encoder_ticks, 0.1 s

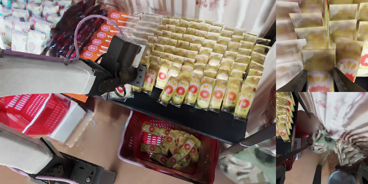R joints -12 74 90 -80 -6 -11, 270 -350 774, 45 1 -89, 1 -100 -1, 90. L joints -23 95 40 4 -10 -13, 364 188 519, 63 -8 -77, -11 -99 1, 30. Camera 62 17 1022, 39 27 -88, 30 -94 -15
1914,2891,3073,1138,1979,1920,90,1788,3132,2500,2098,1934,1899,30

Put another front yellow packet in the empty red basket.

1914,2891,3073,1138,1979,1920,90,1785,3138,2579,2059,1918,1909,28
